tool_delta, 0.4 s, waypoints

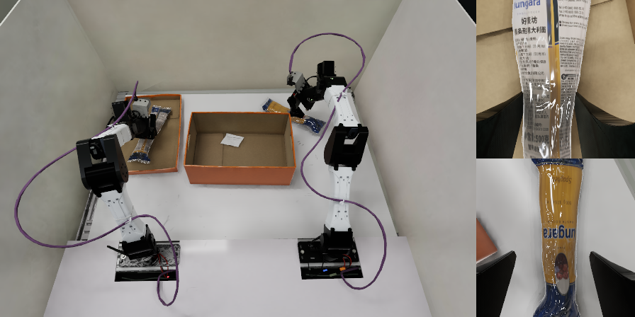R 242 835 746, -56 72 41, 52 -9 85, 84. L -383 893 658, 13 70 71, 98 0 -18, 54. Camera 933, 0 86 51, 100 0 0

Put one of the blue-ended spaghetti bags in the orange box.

R497501503500499500501 L511499497500503502460
